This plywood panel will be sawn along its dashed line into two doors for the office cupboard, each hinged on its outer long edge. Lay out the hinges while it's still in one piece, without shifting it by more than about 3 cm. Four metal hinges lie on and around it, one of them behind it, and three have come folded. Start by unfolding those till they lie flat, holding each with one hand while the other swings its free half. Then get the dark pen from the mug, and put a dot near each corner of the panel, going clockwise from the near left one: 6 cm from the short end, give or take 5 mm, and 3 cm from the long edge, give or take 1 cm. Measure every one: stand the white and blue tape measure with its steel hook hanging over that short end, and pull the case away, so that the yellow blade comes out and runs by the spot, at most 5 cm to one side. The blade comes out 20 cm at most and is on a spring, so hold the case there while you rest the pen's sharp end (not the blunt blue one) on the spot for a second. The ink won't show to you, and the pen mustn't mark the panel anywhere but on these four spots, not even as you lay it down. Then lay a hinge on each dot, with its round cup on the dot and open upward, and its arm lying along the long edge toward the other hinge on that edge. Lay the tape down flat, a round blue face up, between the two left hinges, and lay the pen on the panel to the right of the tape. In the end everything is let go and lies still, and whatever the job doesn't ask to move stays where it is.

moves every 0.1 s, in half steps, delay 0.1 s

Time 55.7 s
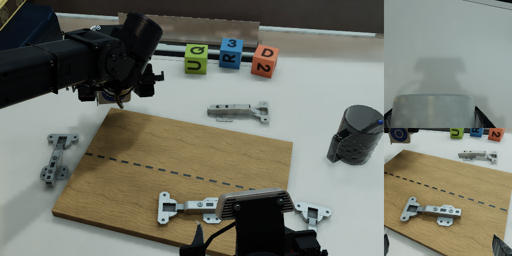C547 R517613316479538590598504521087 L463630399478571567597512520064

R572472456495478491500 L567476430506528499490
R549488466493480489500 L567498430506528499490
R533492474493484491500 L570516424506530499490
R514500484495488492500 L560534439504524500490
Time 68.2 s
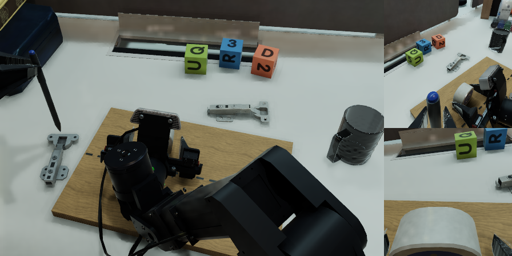C547 R482641379505526596599513492087 L443591369580525554556499417012

R498496504500498500460
R498498502500498498460
R498500502500498498460
R500500502500498498460
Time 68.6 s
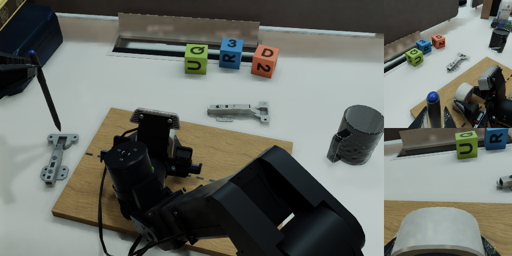C547 R482640379505526597599513492064 L443591369580525554556499417012

R500500502500498498460
R500500502500498498460
hold
hold
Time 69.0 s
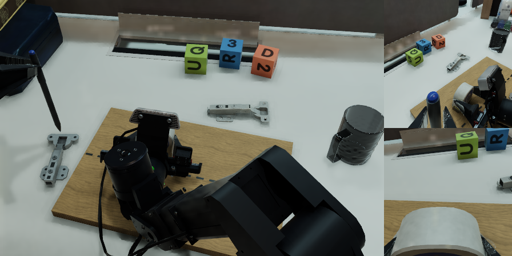C547 R482640379504526597599512492064 L443591369580525554556499417012

hold
hold
hold
R500480500500500502490
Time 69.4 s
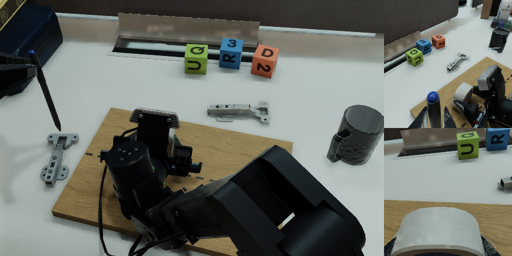C547 R482640379504526597599512493064 L443591369580525554556499417012

R500458500502500504490
R489448487502502502490
R475448477502506500490
R444466448500510496490
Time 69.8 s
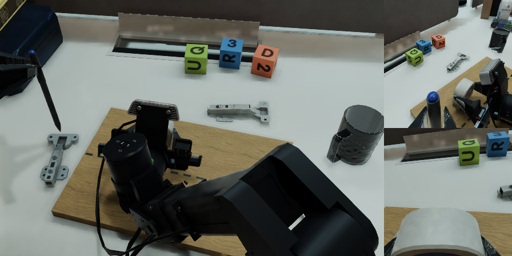C547 R480634378504526597599511493064 L443591369580525554556499417012

R424474430497514494490
R412484415497516492490
R412498411497518490490
R418522413499522490490
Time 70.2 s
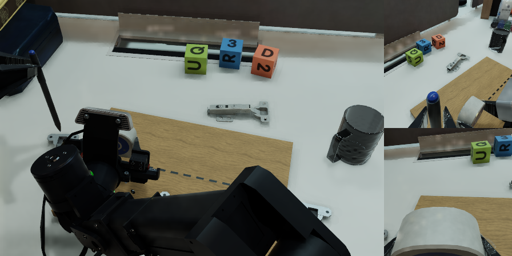C547 R461629363510526596599507487064 L443591369580525554556499417012

R418534413499522490490
R433536423501520490490
R450530433501518490490
R479518460503516492490 L502496498
